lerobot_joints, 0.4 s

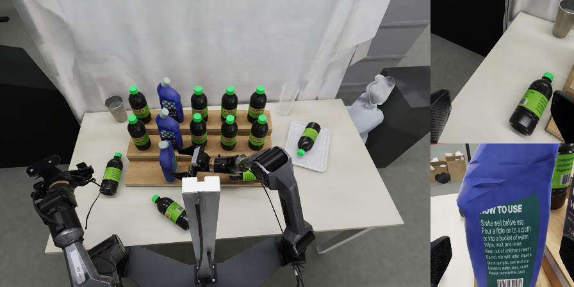R joints 32 124 -56 -50 -61 22, 320 92 135, 22 96 -18, 97 -23 -4, 98. L joints 32 42 -38 -4 37 4, 212 417 293, 68 41 -61, 49 -87 -3, 90. Camera -159 -22 976, 56 -4 -83, -6 -100 0
{"right_j1.pos": 32.3, "right_j2.pos": 123.5, "right_j3.pos": -56.4, "right_j4.pos": -50.5, "right_j5.pos": -60.5, "right_j6.pos": 21.6, "right_grip.pos": 99, "left_j1.pos": 32.5, "left_j2.pos": 42.4, "left_j3.pos": -37.6, "left_j4.pos": -3.8, "left_j5.pos": 37.4, "left_j6.pos": 4.5, "left_grip.pos": 90}

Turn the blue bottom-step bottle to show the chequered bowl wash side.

{"right_j1.pos": 39.3, "right_j2.pos": 103.8, "right_j3.pos": -52.5, "right_j4.pos": -49.9, "right_j5.pos": -27.9, "right_j6.pos": 32.9, "right_grip.pos": 82, "left_j1.pos": 32.5, "left_j2.pos": 42.4, "left_j3.pos": -37.6, "left_j4.pos": -3.8, "left_j5.pos": 37.4, "left_j6.pos": 4.5, "left_grip.pos": 90}
